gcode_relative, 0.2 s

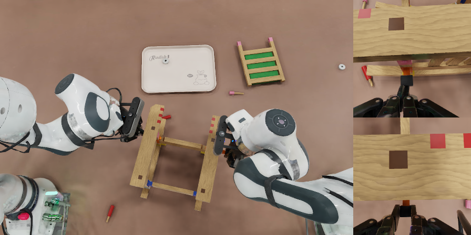R 136 -154 97, 4 17 -98, 97 -23 0, 19. L 211 150 91, -13 -46 -88, -96 27 0, 0. Camera -82 7 1034, 35 2 -94, -1 -100 -2

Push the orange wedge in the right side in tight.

T1 G91 G1 X-1.5 Y-3.1 Z0.1 A0.0 B0.0 C0.0 S0.1
T2 G91 G1 X-0.8 Y5.4 Z2.0 A0.0 B0.5 C1.5 S0.0
